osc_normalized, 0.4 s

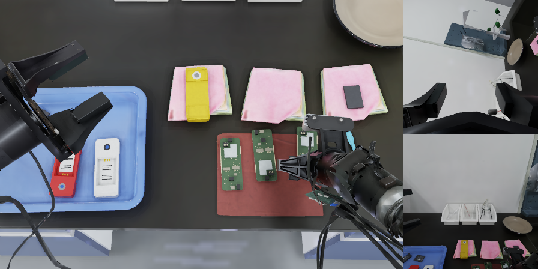R 264 -209 54, 36 2 -93, 6 100 4, 60. L 245 131 422, 64 -77 -2, -18 -12 -98, 71. Camera 5 -2 854, 38 1 -93, 0 -100 -1

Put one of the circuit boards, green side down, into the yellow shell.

[-0.002, -0.001, 0.006, 0.009, -0.004, 0.000, -0.43, 0.000, 0.000, 0.000, 0.000, 0.000, 0.000, -0.72]
